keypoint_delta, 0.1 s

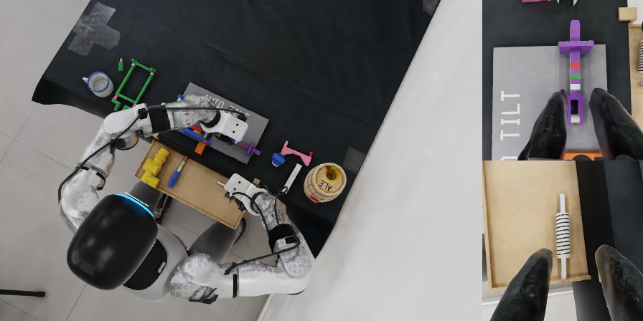R 4 1204 141, -41 85 33, 56 -5 83, 35. L -17 1154 279, 47 85 -23, -44 0 -90, 20. Camera 1220, 0 98 19, 100 0 0

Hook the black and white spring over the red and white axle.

R502507498499501492504502500 L500500500498500496502500504
